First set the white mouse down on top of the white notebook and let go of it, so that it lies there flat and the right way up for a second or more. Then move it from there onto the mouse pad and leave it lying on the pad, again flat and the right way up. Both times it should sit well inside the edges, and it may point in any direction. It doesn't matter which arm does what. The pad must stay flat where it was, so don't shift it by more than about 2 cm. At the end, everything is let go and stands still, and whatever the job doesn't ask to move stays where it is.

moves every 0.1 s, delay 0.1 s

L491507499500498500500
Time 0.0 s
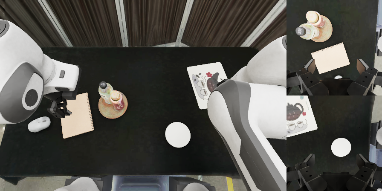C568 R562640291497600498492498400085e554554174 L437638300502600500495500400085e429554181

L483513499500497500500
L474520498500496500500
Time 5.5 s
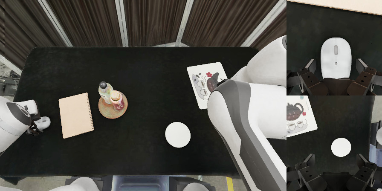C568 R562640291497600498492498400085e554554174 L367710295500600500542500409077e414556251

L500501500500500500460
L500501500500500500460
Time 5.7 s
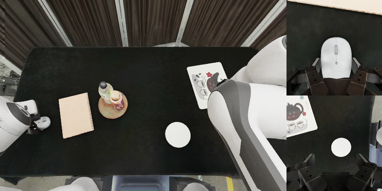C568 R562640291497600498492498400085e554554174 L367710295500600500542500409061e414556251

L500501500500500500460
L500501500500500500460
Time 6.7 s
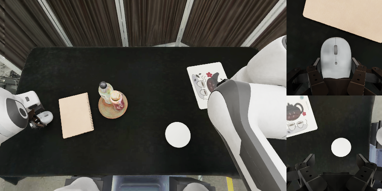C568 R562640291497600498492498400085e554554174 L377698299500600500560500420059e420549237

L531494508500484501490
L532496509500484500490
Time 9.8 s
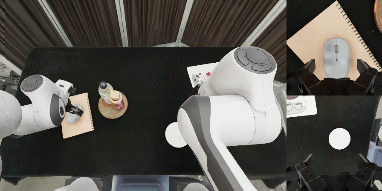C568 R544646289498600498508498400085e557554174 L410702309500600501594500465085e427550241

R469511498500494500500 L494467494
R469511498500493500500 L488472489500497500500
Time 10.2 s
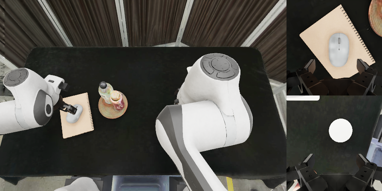C568 R531651288499600498519498402085e558553178 L406689307500600500595500470085e426547225

R470511498500493500500 L477484484499496500500
R470510499500493501500 L477491483500496500500
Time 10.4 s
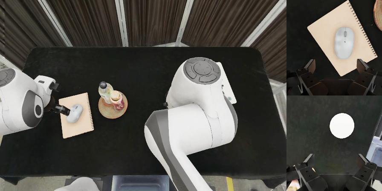C568 R524653288499600498524498403085e558552180 L401685304500600500596500474085e426546219

R467511498500493500500 L472496480500496500500
R467512498500493500500 L472495481500496500500
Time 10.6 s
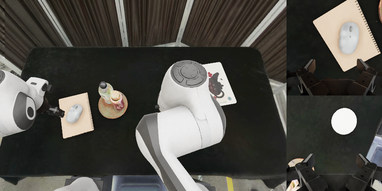C568 R518655287499600498530498404085e558551183 L396684300500600500597500477085e425546216

R468511498500493500500 L472494481500496500500
R469511499500493501500 L472495481499496500500
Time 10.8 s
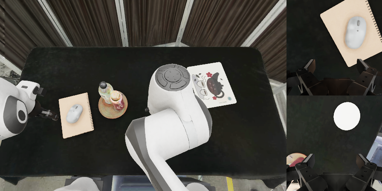C568 R513657287499600498534498406085e557550186 L391683298500600500598500479085e425546214

R468510499500493500500 L472495481499496500500
R467511498500493500500 L473495482500496500500
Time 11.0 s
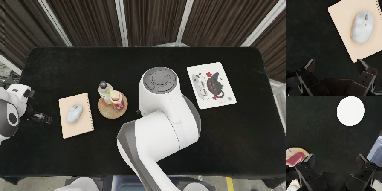C568 R507659287499600498538499408085e556549189 L385682294500600500598500483085e425546212

R467511498500493500500 L472495482500496500500
R468511499500493500500 L473495480500496500500
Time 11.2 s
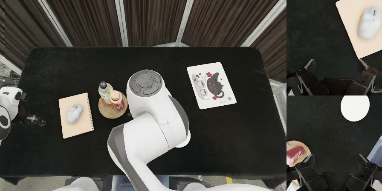C568 R498662286499600498545499411085e554547195 L378681290500600500599500487085e425547210

R468511499500493500500 L472495481499496500500
R468511500500493500500 L473495482499496500500
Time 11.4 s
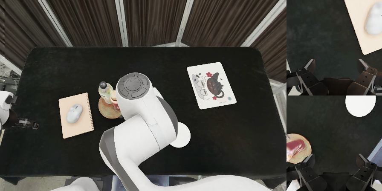C568 R492664285499600498550499413085e552547199 L372680286500600500600500490085e425547209

R469511500500493500500 L474496483499496500500
R469512500500493500500 L476496485500497500500
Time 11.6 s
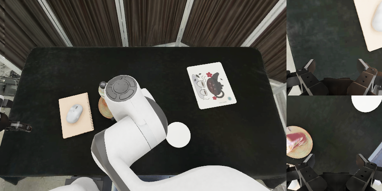C568 R485666285499600498554499416085e550546204 L366679283500600500600500493085e424547208

R468511501500493500500 L488498491
R468511501501493499500 L498499497
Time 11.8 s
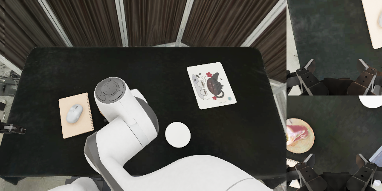C568 R479668285499600498559499419085e547547209 L362678280500600500600500495085e424547208

R468511502501493499500 L504500501
R468512501500493500500 L502500500
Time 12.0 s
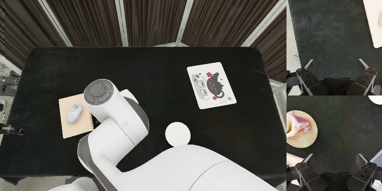C568 R474670285499600498562499422085e545547213 L361678280500600500600500495085e424547208

R468512502500493500500
R469511504500493500500
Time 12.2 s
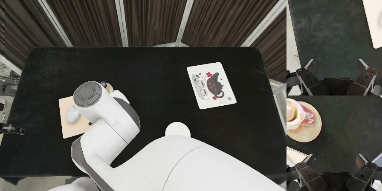C568 R465673285500600499567499426085e542548220 L362678280500600500600500495085e424547208

R468511503500493500500
R468511503500493500500
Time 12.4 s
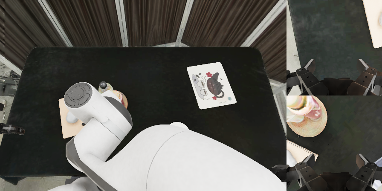C568 R459675286499600499571499430085e539549226 L362679280500600500600500495085e424547208

R468511505501493499500
R468511506501493499500
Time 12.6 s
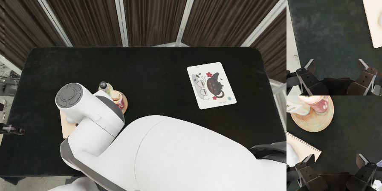C568 R452677286499600499575500434085e536552231 L362678280500600500600500495085e424547208

R469511507500493499500
R469511508500493500500
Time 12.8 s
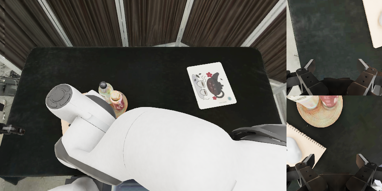C568 R446680287500600499579500438085e533554237 L362678280500600500600500495085e424547208

R469511509500493500500
R470512510500493500500
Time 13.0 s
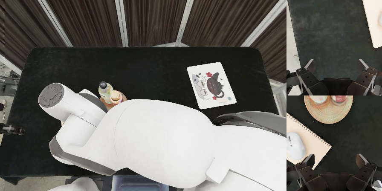C568 R439682289499600499582500442085e529558242 L362678280500600500600500495085e424547208

R471511513500493499500
R471511516500493499500
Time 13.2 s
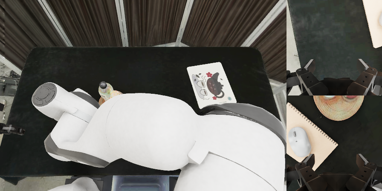C568 R433684291499600499585500447085e525561246 L362678280500600500600500495085e424547208

R472511517500493499500
R473511518501493500500
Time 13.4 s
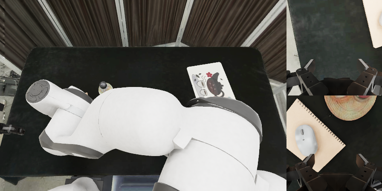C568 R428686294500600499587500451085e522566250 L362678280500600500600500495085e424547208

R474512518501493500500
R474512517500493499500
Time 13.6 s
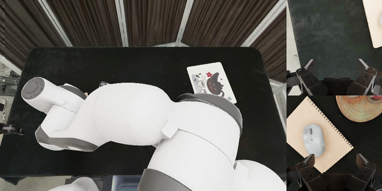C568 R422688298499600500590501456085e518570254 L362678280500600500600500495085e424547208

R484508511500495499500
R487507510500496499500
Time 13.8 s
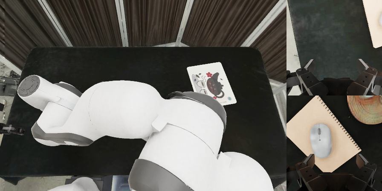C568 R417691300500600500592500460085e515575256 L362678280500600500600500495085e424547208

R489508508501496500500
R486511509500497500500
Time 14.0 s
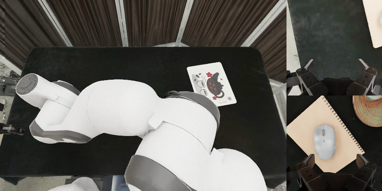C568 R416691302500600500592500462085e514577257 L362678280500600500600500495085e424547208

R489510507500498500500
R494507506
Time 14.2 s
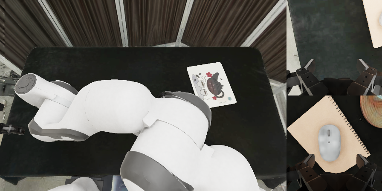C568 R413694304499600500593500464085e511580259 L362678280500600500600500495085e424547208

R496506504
R497509502
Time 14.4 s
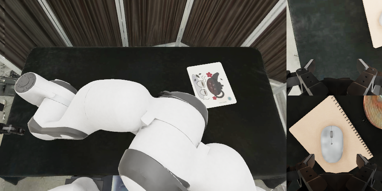C568 R412695305499600500594500465085e510582260 L362678280500600500600500495085e424547208

R496509503
R496507503
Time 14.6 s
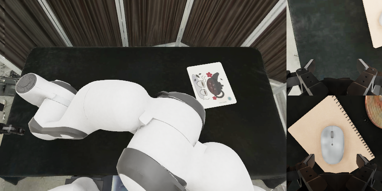C568 R411697305500600500594500465085e510583260 L362678280500600500600500495085e424547208

R496506503
R497506502
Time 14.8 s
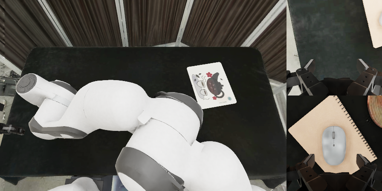C568 R410698305500600500594500465085e509585260 L362678280500600500600500495085e424547208

R498504502
R500502501
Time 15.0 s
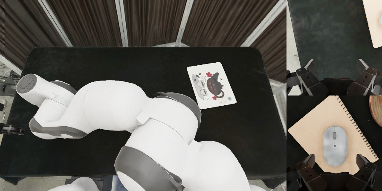C568 R410699306500600500594500465085e508585261 L362678280500600500600500495085e424547208

hold
hold
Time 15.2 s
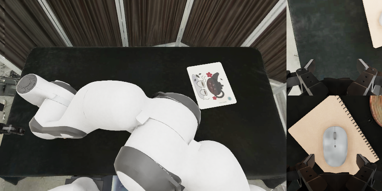C568 R410699306500600500594500465085e508586261 L362678280500600500600500495085e424547208

R501506505
R502511509
R501511508
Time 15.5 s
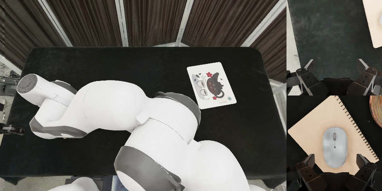C568 R410700307500600500594500465085e508586261 L362678280500600500600500495085e424547208

R500510504
R499508501500499500500
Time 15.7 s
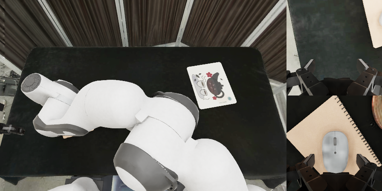C568 R411703308500600500594500465085e508588262 L362678280500600500600500495085e424547208

R500509501
R500510502
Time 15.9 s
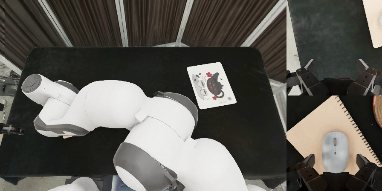C568 R411704308500600500594500465085e507589262 L362678280500600500600500495085e424547208

R500505501
R499505500
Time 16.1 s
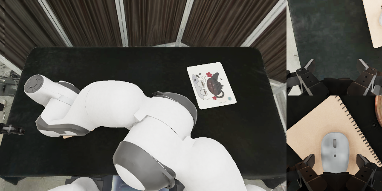C568 R411705308500600499594500465085e507589263 L362678280500600500600500495085e424547208

R499507500
R499508501
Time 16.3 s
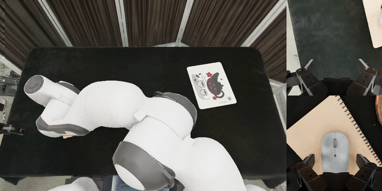C568 R411706308500600499594500466085e507590263 L362678280500600500600500495085e424547208

R499505501501500500460
R499502501501500500460
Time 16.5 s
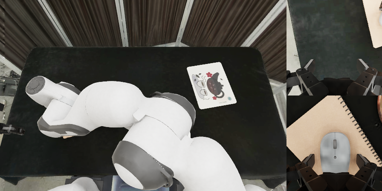C568 R411708308500600500594500466084e507591263 L362678280500600500600500495085e424547208

R499501500500500499460
R500501501500500499460
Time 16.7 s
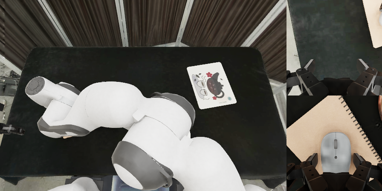C568 R410708308500600500594500466068e506591263 L362678280500600500600500495085e424547208

R500501501500500500460
R500501500500500500460
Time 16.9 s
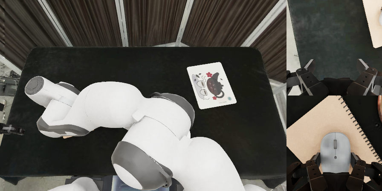C568 R410708308500600500594500466059e506591263 L362678280500600500600500495085e424547208

R500501500500500500460
R500501500500500500460
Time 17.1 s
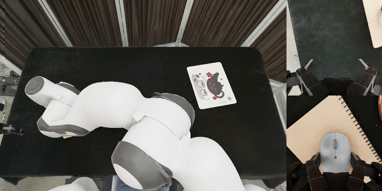C568 R410708308500600500594500466059e506591263 L362678280500600500600500495085e424547208

R502490499
R503480497
R515468487
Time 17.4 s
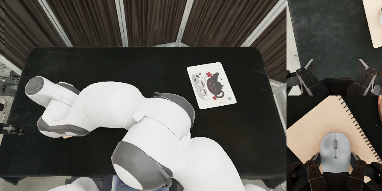C568 R411706308500600500594500466059e507590262 L362678280500600500600500495085e424547208

R526465477
R532476472
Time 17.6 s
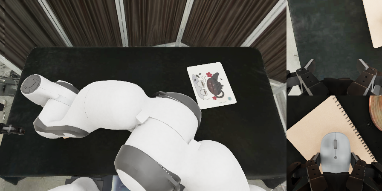C568 R414700306500600500594500466059e510584260 L362678280500600500600500495085e424547208

R528486474
R523493478
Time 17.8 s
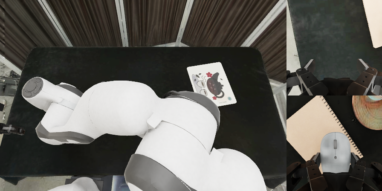C568 R420695300501600500594500466059e515576257 L362678280500600500600500495085e424547208

R524493478
R527492477
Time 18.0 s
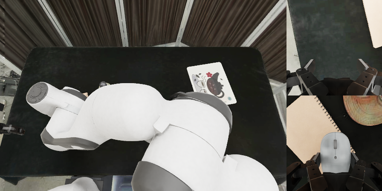C568 R424694296500600500594500466059e518571254 L362678280500600500600500495085e424547208

R527493476
R527495478
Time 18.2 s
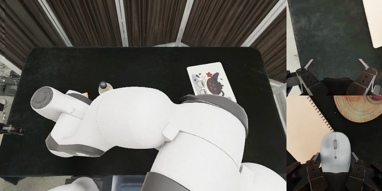C568 R430693291501600500594500466059e521567251 L362678280500600500600500495085e424547208

R528495480
R529496481
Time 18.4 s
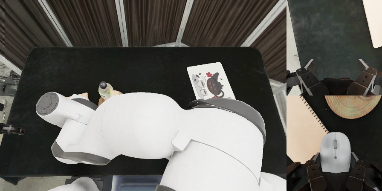C568 R434692288500600500594500466059e523564249 L362678280500600500600500495085e424547208

R531496485
R533497489
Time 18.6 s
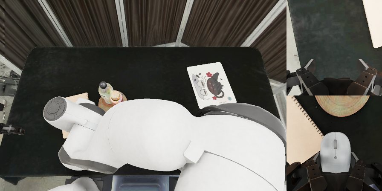C568 R441692283500600500594500466059e527559244 L362678280500600500600500495085e424547208

R533498493
R533498495
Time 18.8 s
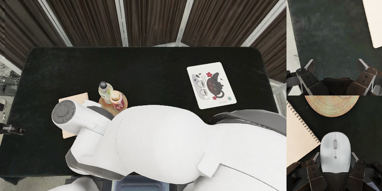C568 R448692281500600500594500466059e530557241 L362678280500600500600500495085e424547208

R534497497
R534497499
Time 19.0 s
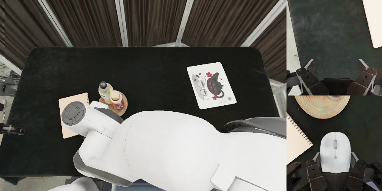C568 R455691280500600500594500466059e533554237 L362678280500600500600500495085e424547208

R534498503
R533499505
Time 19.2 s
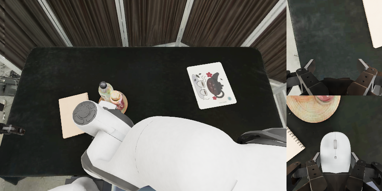C568 R460691281500600500594500466059e536552234 L362678280500600500600500495085e424547208

R532499507
R532499508
